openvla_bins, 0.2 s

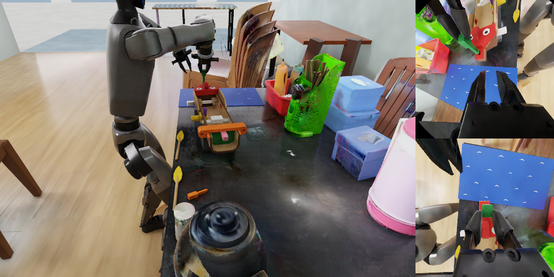R -17 -282 1089, -7 54 84, 99 -9 14, 17. L -89 -305 1157, 41 90 -18, -91 42 5, 18. Camera 519, 0 -84 -54

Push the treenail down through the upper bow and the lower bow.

127 131 130 128 128 127 0 128 128 128 128 128 128 54
